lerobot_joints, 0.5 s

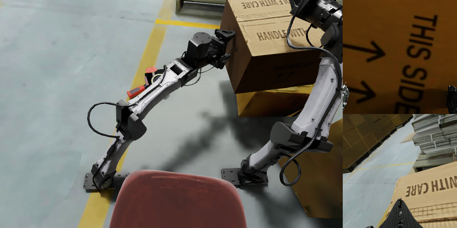R joints -20 97 141 -51 -38 21, 410 -344 576, 94 32 -10, 24 -87 -43, 0. L joints -49 137 144 -13 5 -99, 437 -225 377, 57 -82 -10, 19 1 98, 94. Camera -120 11 881, 46 0 -89, -3 -100 -1
{"right_j1.pos": -20.2, "right_j2.pos": 97.4, "right_j3.pos": 140.7, "right_j4.pos": -51.0, "right_j5.pos": -38.4, "right_j6.pos": 20.8, "right_grip.pos": 0, "left_j1.pos": -49.5, "left_j2.pos": 137.0, "left_j3.pos": 144.4, "left_j4.pos": -12.8, "left_j5.pos": 5.5, "left_j6.pos": -98.8, "left_grip.pos": 100}

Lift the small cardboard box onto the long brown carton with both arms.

{"right_j1.pos": -7.7, "right_j2.pos": 91.6, "right_j3.pos": 136.0, "right_j4.pos": -52.6, "right_j5.pos": -26.1, "right_j6.pos": 7.1, "right_grip.pos": 0, "left_j1.pos": -52.1, "left_j2.pos": 140.1, "left_j3.pos": 147.6, "left_j4.pos": -12.9, "left_j5.pos": 5.5, "left_j6.pos": -98.1, "left_grip.pos": 100}
